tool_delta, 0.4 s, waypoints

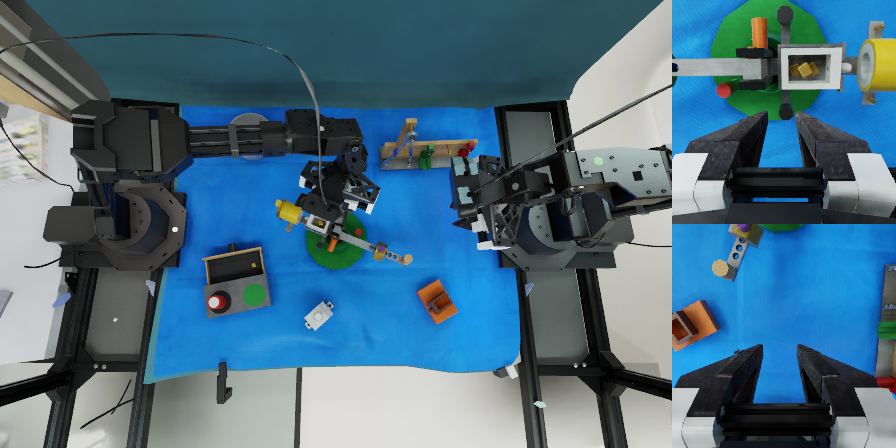R 233 570 153, -34 94 -1, -5 0 100, 28. L 9 661 189, -10 94 -33, -92 4 39, 23. Camera 772, 2 97 23, 100 -2 0

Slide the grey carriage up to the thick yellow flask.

R500500500 L494514521499501499501
